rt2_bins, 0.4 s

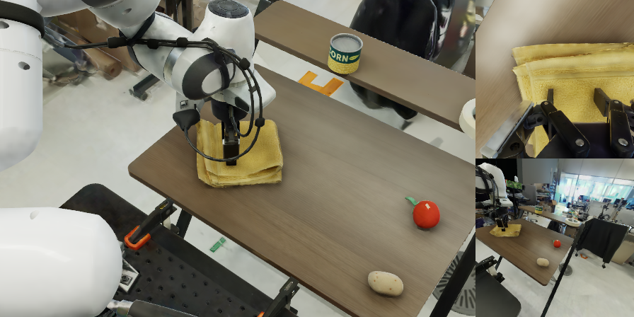R 574 195 25, 0 1 -100, 73 68 1, 60. Camera -90 -388 943, 52 44 -73, 65 -76 0

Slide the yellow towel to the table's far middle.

0 153 97 127 128 128 128 85
